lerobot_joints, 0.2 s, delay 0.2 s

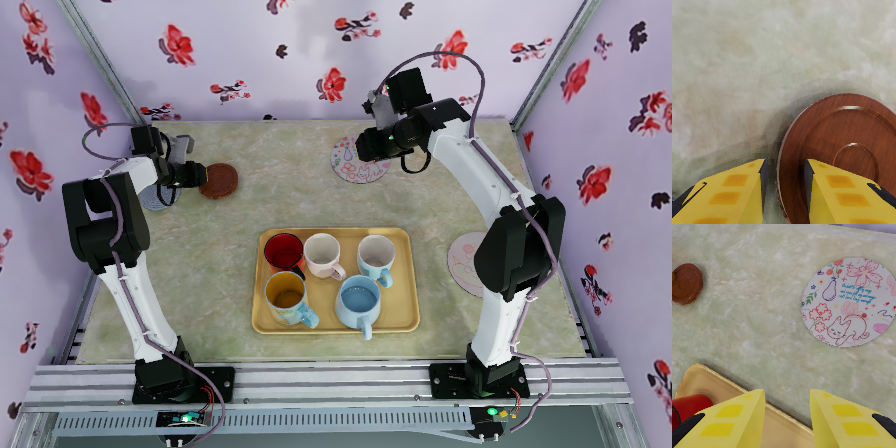R joints 22 112 108 -52 -13 5, 450 -86 213, 43 42 -80, 41 -88 -24, 28. L joints 13 127 88 -20 22 10, 527 361 26, 55 -26 -79, -12 -97 23, 24. Camera -114 1 854, 51 -2 -86, -1 -100 1
{"right_j1.pos": 21.6, "right_j2.pos": 111.7, "right_j3.pos": 108.3, "right_j4.pos": -52.0, "right_j5.pos": -13.3, "right_j6.pos": 5.0, "right_grip.pos": 30, "left_j1.pos": 13.1, "left_j2.pos": 126.9, "left_j3.pos": 88.3, "left_j4.pos": -19.8, "left_j5.pos": 22.1, "left_j6.pos": 9.8, "left_grip.pos": 25}

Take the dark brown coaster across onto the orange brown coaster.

{"right_j1.pos": 21.6, "right_j2.pos": 111.7, "right_j3.pos": 108.3, "right_j4.pos": -52.0, "right_j5.pos": -13.3, "right_j6.pos": 5.0, "right_grip.pos": 31, "left_j1.pos": 13.3, "left_j2.pos": 125.1, "left_j3.pos": 91.4, "left_j4.pos": -25.1, "left_j5.pos": 21.4, "left_j6.pos": 9.5, "left_grip.pos": 27}
